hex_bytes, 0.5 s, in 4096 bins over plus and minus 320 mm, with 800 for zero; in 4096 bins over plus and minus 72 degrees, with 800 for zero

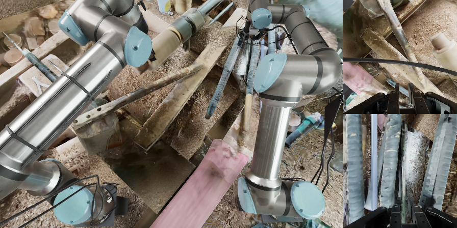R 415 881 834, 16 99 -3, -97 16 19, 18. L -81 582 499, 27 96 5, -18 0 98, 21. Camera 968, -2 91 42, 100 2 0

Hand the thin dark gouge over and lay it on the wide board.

8027FA8667B97FA800CAD7FE7FF7FE800800800C20
